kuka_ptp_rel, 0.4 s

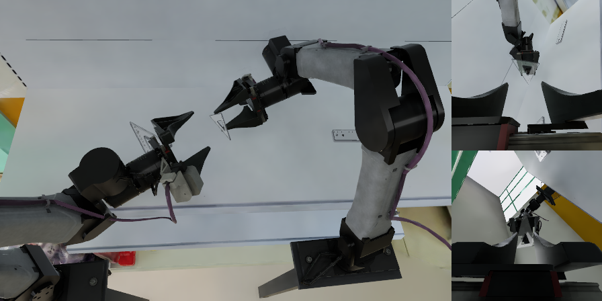R joints 15 115 76 -50 -75 42, 279 -58 156, -25 94 -25, -59 -35 -73, 37. L joints -54 80 18 66 9 48, 229 -3 181, 46 -89 6, -56 -34 -75, 79. Camera -82 3 713, 45 -9 -89, -10 -99 5

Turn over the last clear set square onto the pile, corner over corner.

R: PTP_REL {A1 0.07, A2 -0.55, A3 -0.94, A4 1.83, A5 -0.10, A6 1.50}
R: GRIP(32.8)
L: PTP_REL {A1 0.27, A2 -0.35, A3 0.16, A4 -0.55, A5 0.48, A6 -0.43}
L: GRIP(79.0)
